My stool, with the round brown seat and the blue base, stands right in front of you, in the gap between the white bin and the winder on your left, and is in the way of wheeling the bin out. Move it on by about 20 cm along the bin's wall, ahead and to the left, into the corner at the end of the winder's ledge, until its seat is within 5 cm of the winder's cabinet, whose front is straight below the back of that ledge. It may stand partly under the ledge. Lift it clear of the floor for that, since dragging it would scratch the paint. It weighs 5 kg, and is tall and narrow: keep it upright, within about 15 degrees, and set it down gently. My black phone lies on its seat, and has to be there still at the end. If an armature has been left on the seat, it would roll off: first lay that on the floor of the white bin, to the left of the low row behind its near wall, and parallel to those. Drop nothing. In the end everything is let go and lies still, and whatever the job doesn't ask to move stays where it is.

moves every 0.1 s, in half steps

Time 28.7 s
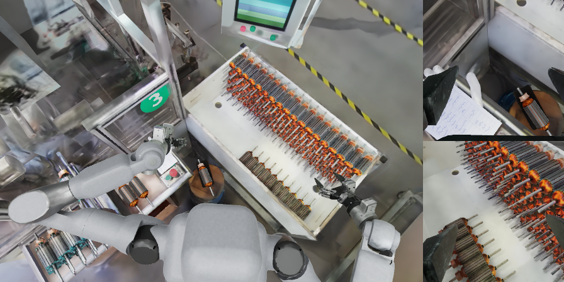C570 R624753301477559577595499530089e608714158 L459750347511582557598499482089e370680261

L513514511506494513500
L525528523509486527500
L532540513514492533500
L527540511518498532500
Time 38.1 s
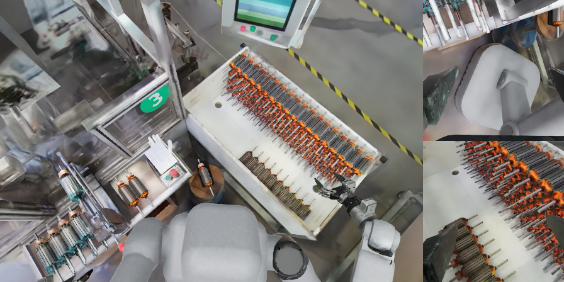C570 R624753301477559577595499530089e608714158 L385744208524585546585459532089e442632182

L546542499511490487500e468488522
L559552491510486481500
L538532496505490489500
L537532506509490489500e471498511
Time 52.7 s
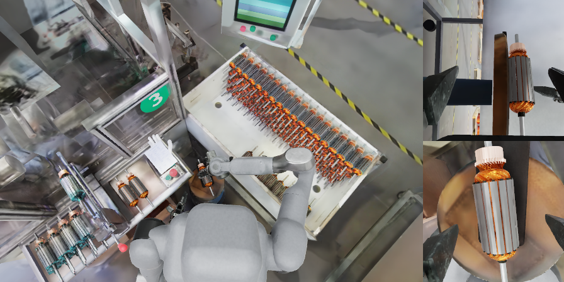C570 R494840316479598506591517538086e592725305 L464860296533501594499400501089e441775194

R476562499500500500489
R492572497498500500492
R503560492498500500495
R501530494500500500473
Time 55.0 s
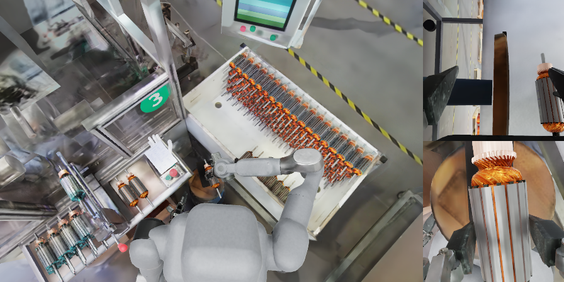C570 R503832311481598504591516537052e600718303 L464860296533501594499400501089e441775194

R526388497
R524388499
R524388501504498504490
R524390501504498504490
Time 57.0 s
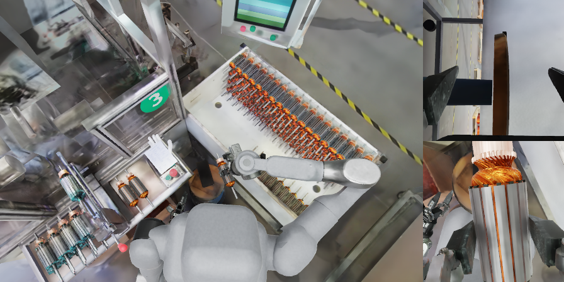C570 R519783306479598506591517538052e622687287 L464860296533501594499400501089e441775194

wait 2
R501500506e498496500
R506500517504498500490e502486496
R514502533510496501490e505472489
R524502548516494502490e510458479
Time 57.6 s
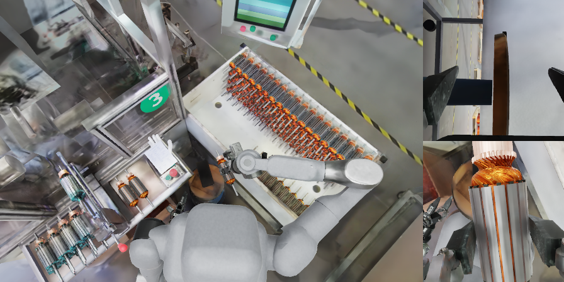C570 R519783311477597510589517542052e622684286 L464860296533501594499400501089e441775194

R534500554520494502490e513448470
R545498557522492500490e514442464
R550496555522488500490e513440456
R560492548520484500490e516438448
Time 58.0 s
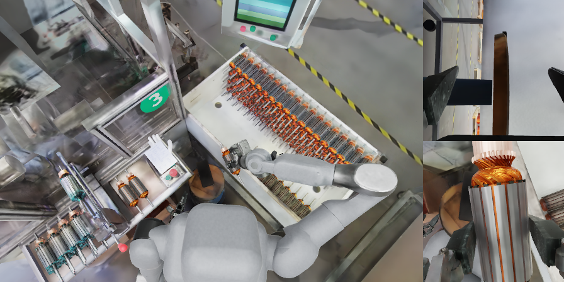C570 R526782322473594523585511552052e625673278 L464860296533501594499400501089e441775194

R569490539518482498490e517438440
R573490526514482496490e515444436
R576492512511482495490e515450436
R578494499507480493490e515456434
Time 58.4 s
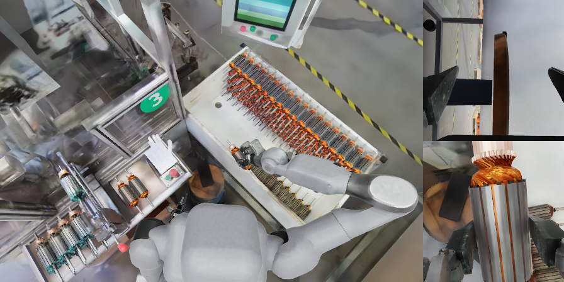C570 R539780325471592527575504566052e628662266 L464860296533501594499400501089e441775194

R577498487503482494490e513464436
R570500480499486494490e511472440
R564500479499488494490e510478447
R554502476498490496490e507484455
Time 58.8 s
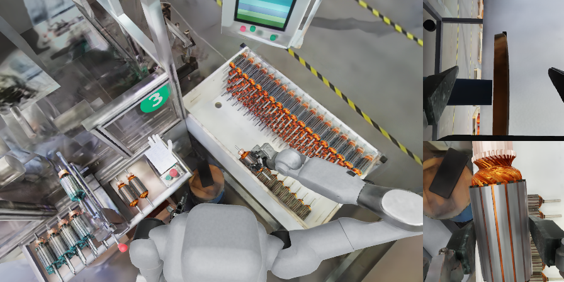C570 R552780320471593523566502575052e630657256 L464860296533501594499400501089e441775194

R542502481498494498490e506490465
R525502489498496498490e504494479
R512500501e501498492
R506500503
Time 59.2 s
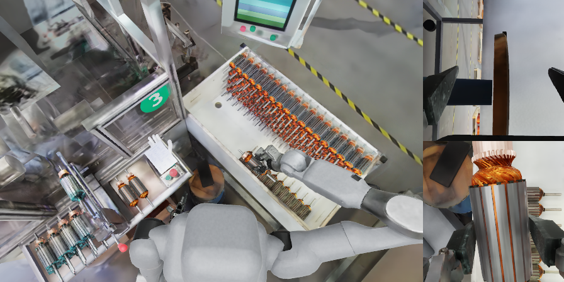C570 R556781318471593521563502578052e631656252 L464860296533501594499400501089e441775194

R507500505
R505500506
R505500506
R505502506
R504502504
hold
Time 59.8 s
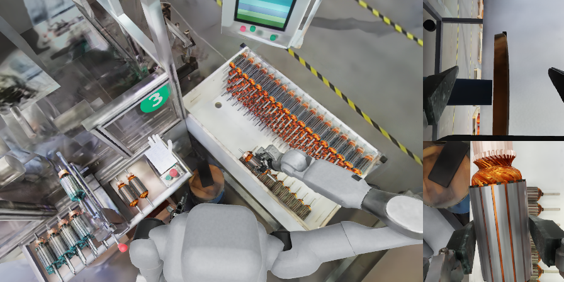C570 R556781318471593521563502577052e631656252 L464860296533501594499400501089e441775194

R503502510502500500490e500500502
R508502533506496499490e496500515
R513506563512492497490e487500532
R517510593515486492490e480500551
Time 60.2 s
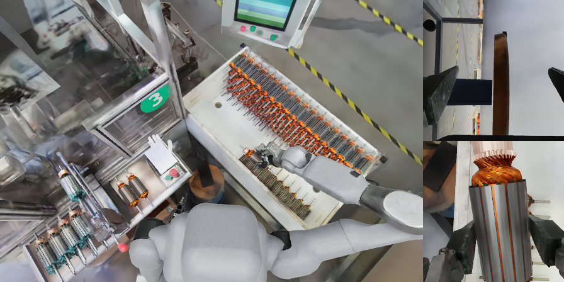C570 R558782327472593525560497580052e629656256 L464860296533501594499400501089e441775194

R517516611517478492490e473504567
R510522626519470492490e467512580
R503530633519464488490e462524593
R491542632517456486490e455538602
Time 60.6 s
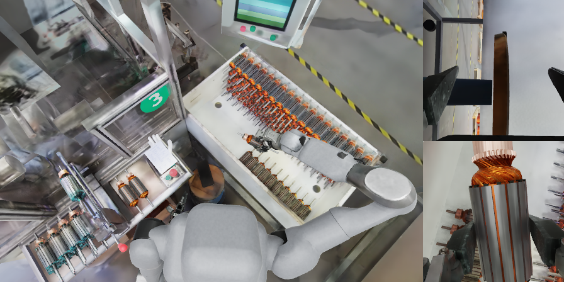C570 R560787351472591530538482591052e622660272 L464860296533501594499400501089e441775194

R474554622515450488490e450552606
R462572609511446489490e444568607
R456590592506442485490e439586605
R452606572502442484490e437602598
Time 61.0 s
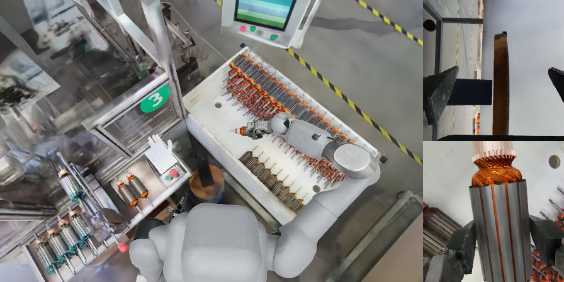C570 R554802371470592523495474596052e612674292 L464860296533501594499400501089e441775194

R450616552498444484490e435614584
R455626529496448484490e433622570
R465632510492452485490e434626556
R475632493488456483490e434626542
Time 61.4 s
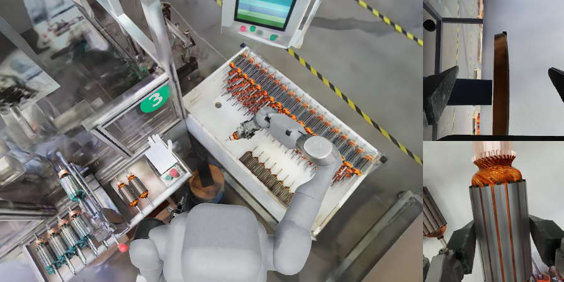C570 R547827375476597508454481587052e599697305 L464860296533501594499400501089e441775194

R486628481488464483490e437622527
R493616475488470485490e443610514
R500602466486476485490e448596506
R504584465488482487490e458578499
